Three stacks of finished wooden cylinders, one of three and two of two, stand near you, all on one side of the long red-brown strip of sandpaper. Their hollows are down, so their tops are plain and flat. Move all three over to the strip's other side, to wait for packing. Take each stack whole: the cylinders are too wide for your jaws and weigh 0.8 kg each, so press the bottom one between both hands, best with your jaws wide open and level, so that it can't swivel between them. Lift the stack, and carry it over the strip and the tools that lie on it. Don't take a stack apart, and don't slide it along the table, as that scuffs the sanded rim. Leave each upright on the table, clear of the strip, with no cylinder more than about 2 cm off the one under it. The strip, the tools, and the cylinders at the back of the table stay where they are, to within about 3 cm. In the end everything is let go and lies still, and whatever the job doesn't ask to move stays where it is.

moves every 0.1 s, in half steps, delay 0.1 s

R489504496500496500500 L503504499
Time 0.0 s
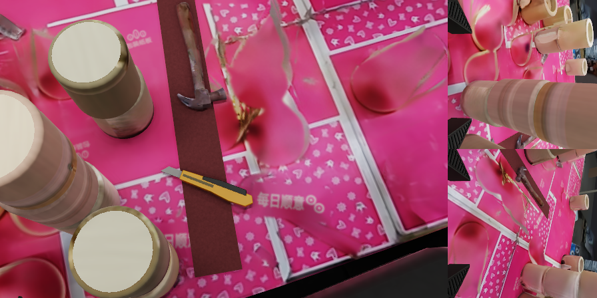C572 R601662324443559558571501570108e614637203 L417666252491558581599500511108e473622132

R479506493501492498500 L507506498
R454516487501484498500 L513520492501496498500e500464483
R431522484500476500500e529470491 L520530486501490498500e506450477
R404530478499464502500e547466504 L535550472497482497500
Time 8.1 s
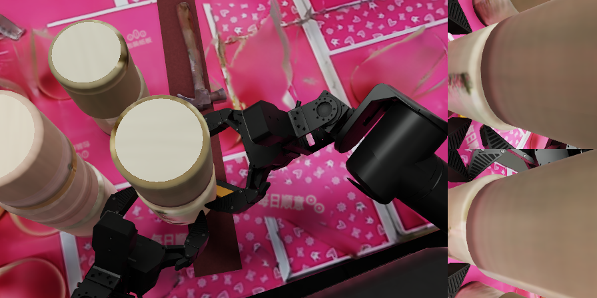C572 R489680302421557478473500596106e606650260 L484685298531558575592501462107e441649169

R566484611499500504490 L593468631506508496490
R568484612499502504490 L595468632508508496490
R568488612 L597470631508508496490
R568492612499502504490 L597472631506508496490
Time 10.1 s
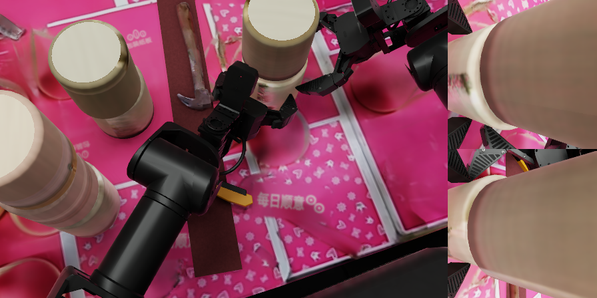C572 R529704359419556486484500599105e598640287 L523710355539558571588500452107e458653235

R490498498501496503514 L516482510506504496508
R492498499 L511484506504504495500
R496496499 L508486503503502497514
R504498499 L504490499e482492508
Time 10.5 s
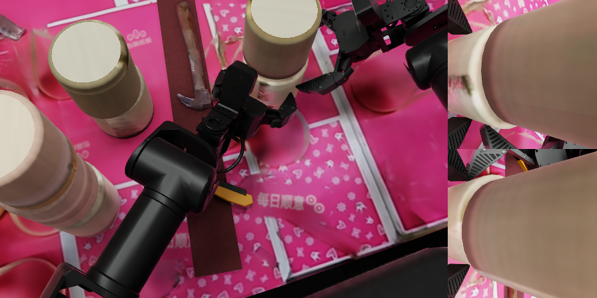C572 R529704360418556486482499598108e596639289 L524709356541556572587500450107e456652236

R512498502 L500492494e475492506
R518498502 L496496488
R516500504 L495502490
R511502504 L496508494
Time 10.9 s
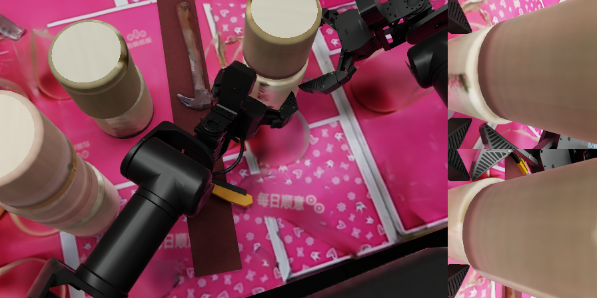C572 R530703360418555485481499598108e596639289 L524706355542554573587500450108e453651237

R508502503 L498510495
R508502503 L498510495
R508504503 L498510495
R508504503 L498510495
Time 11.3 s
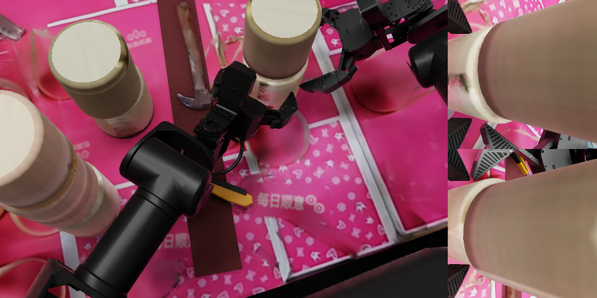C572 R530703360418555485481499598108e596639289 L524706355542555572587500450108e453651236

R506504502 L497508497
R504502501 L498504499
hold
hold
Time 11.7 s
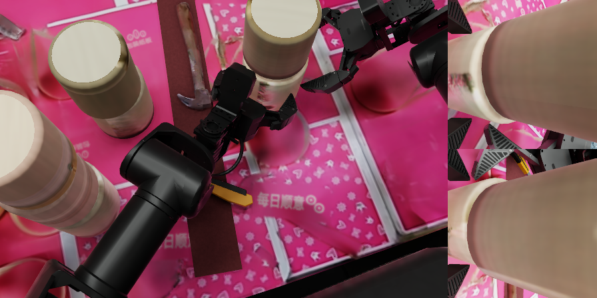C572 R531703360418555485482500598108e597639289 L524707355542555572587500450108e452651236

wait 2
R514500503 L493500489
R526500505 L487500478
R542498509 L479498463
R550494509 L478494456
